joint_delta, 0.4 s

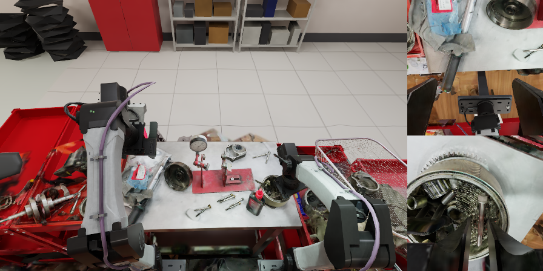R joints 1 85 53 -50 18 71, 259 -247 73, 14 -31 -94, -94 -33 -3, 19. L joints 10 86 109 -88 6 10, 277 268 310, 44 -2 -90, -2 -100 1, 87. Camera -93 64 829, 65 0 -76, 0 -100 0

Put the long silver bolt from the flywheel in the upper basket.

R498517495503498502481
